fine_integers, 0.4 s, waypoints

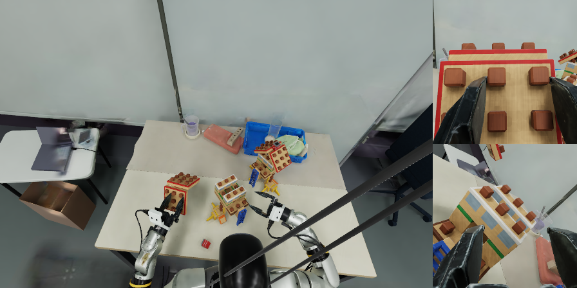R 282 -83 257, 51 86 -9, 70 -34 63, 50. L 267 212 281, 93 -33 18, -36 -91 19, 45. Camera -103 78 1016, 66 -1 -75, 2 -100 3
28189,-8345,25690,-14105,-16389,-19379,4997,26704,21167,28070,17827,-1328,20651,4523

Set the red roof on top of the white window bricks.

28200,-8365,25723,-14083,-16396,-19421,4992,29289,12516,31640,16369,-5315,18553,0
